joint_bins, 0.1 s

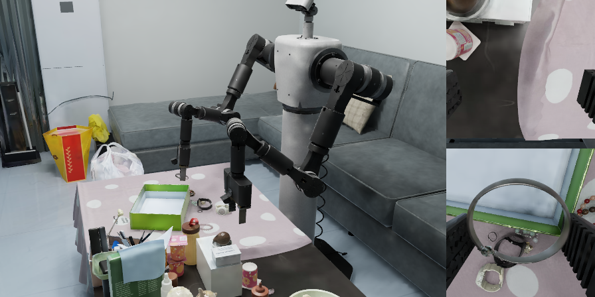R joints -58 103 68 -75 2 100 40, 543 -52 142, 13 8 -99, -24 -96 -11, 58. L joints -111 -91 102 -108 -6 129 -16, 483 432 191, -1 -2 -100, 2 -100 2, 80. Camera 984 1680 916, -32 -88 -34, -94 34 0

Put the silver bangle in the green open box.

130 131 131 147 125 110 125 132 128 128 128 128 128 128 128 255
